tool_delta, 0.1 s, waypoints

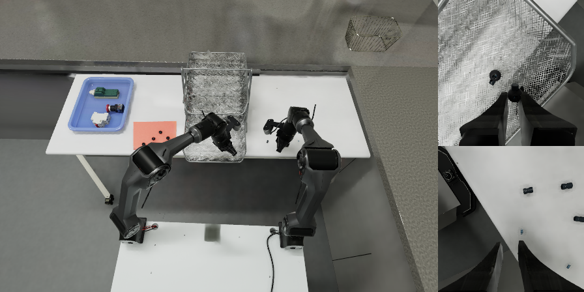R 270 918 510, -7 100 -1, 47 4 88, 17. L 25 886 479, 17 98 12, 66 -2 -75, 14. Camera 978, 0 88 48, 100 0 0

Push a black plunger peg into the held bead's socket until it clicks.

R493521510494496497499 L474492526502487503486
